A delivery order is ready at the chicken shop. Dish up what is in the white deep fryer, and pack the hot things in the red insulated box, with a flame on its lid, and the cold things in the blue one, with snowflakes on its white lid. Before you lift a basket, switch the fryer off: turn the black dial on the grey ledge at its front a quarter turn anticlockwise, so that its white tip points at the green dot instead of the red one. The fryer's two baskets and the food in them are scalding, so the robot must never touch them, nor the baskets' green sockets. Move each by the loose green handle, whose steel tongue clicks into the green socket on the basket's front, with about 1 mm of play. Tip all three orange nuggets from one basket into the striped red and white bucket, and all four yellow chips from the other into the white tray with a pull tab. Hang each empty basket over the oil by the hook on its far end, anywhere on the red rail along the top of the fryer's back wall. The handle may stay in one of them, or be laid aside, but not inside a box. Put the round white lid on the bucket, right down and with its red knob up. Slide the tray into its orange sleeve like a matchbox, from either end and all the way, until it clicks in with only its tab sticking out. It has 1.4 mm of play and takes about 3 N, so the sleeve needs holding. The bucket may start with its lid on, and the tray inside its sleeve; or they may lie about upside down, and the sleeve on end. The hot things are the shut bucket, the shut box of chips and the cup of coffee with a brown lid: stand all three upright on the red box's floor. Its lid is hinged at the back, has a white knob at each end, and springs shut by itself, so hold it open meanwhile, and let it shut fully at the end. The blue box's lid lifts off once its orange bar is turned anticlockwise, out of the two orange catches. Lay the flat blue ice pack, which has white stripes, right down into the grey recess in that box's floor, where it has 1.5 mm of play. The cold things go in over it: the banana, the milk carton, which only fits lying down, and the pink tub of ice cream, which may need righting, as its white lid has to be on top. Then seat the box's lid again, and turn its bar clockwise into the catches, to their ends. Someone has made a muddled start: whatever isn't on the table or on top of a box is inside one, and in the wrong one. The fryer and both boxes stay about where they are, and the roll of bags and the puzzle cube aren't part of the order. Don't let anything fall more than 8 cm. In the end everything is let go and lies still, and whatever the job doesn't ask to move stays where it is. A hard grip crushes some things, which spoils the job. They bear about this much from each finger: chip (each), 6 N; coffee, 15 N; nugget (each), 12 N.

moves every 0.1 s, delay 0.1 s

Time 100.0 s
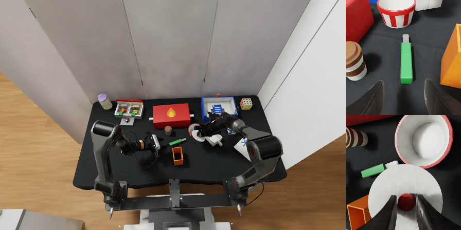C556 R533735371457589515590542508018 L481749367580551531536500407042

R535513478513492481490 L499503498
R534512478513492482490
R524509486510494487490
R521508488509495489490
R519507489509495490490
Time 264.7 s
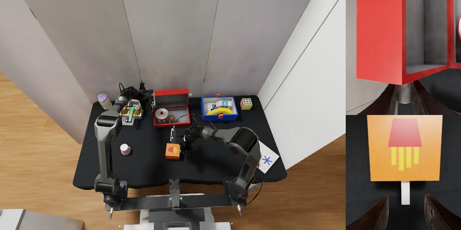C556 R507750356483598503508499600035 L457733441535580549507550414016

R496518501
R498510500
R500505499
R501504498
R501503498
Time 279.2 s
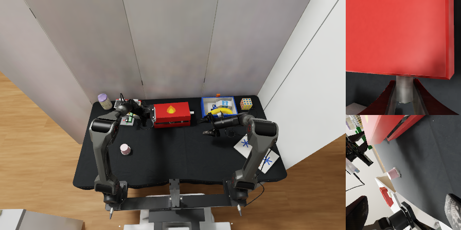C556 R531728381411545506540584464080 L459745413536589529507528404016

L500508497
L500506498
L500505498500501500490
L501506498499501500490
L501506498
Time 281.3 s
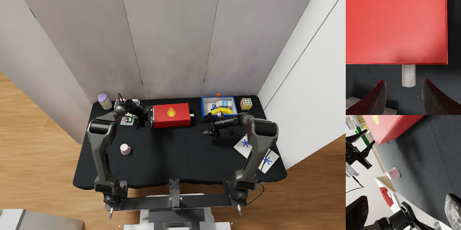C556 R531728381411545506540584464080 L456741410535590528506528404037

L480480459498507515535
L483490465498506514520
L486495463497507516500
L485496459497508518500
L489497467497506514500
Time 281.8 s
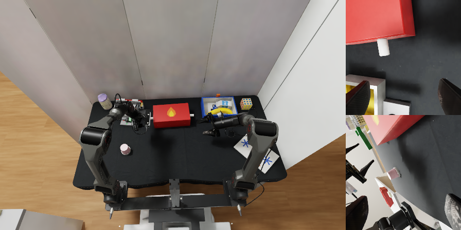C556 R531728381411545506540584464080 L449734398519595525492527404072

L487499466498507516500
L485501462498508518500
L488501469498506514500
L485502468498506516500
L483503464498507518500
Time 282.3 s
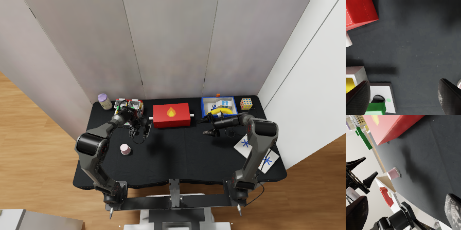C556 R531728381411545506540584464080 L444733385501598522477522405072

L486502470499505515500
L482504468499505516500
L480505465499506518500
L483504471499505515500
L481506472499505516500
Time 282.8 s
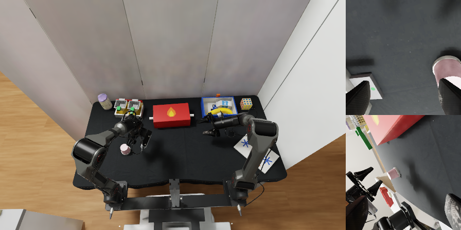C556 R531728381411545506540584464080 L439735373482596522464514408072

L481507473500505516500
L480508473500505516500
L484505480500503511500
L485505486500502509500
L486506488500502507500
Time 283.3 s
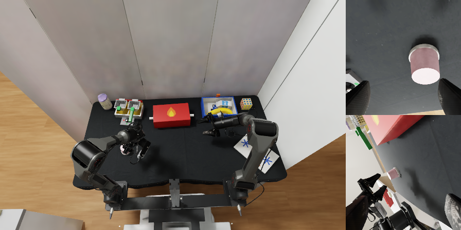C556 R531728381411545506540584464080 L434738364466591523456506411072

L486507488500502507500
L488507490500502507500
L490506492500502506500
L491506493500502505500
L491507492499502505500
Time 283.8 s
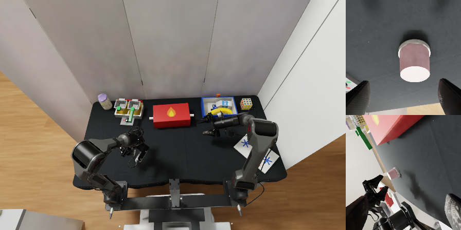C556 R531728381411545506540584464080 L431740361460588525453504412072

L492507492499502505500
L493507493499502504500
L495505494499502503500
L497504495
L497503496
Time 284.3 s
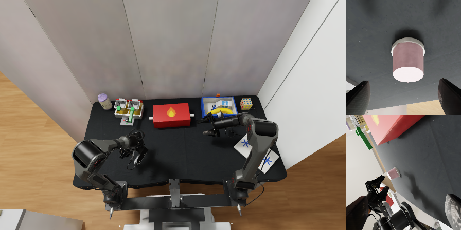C556 R531728381411545506540584464080 L429741360458587526452502412072

L497503497
L497503496
L497503496
L498503497
L499502499
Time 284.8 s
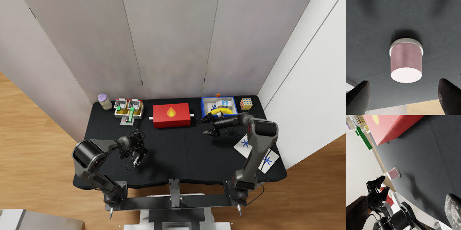C556 R531728381411545506540584464080 L428742359457587525451501413072

hold
hold
hold
L494512503
L488524506
L484532508
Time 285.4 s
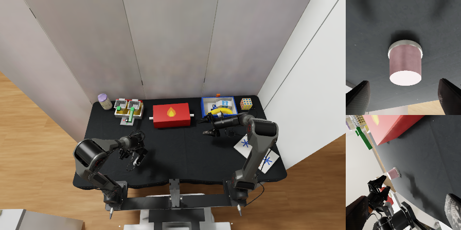C556 R531728381411545506540584464080 L427745359457587525450500413072

L482533510
L485528510
L488523509
L493513506
L496505504
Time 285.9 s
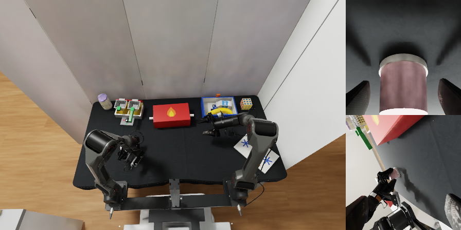C556 R531728381411545506540584464080 L422756362457587525450500413072

L498501502
L498500500
hold
hold
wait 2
L499500500500500501460
